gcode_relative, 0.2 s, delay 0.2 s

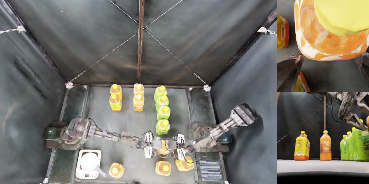R -86 -222 124, 4 47 -88, 100 -8 0, 69. L -80 -136 124, -2 -72 -69, 100 -4 1, 69. Camera -214 13 1251, 43 -1 -90, 1 -100 2

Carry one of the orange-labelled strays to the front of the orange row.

T1 G91 G1 X0.5 Y2.9 Z5.2
T2 G91 G1 X0.2 Y-3.6 Z6.0
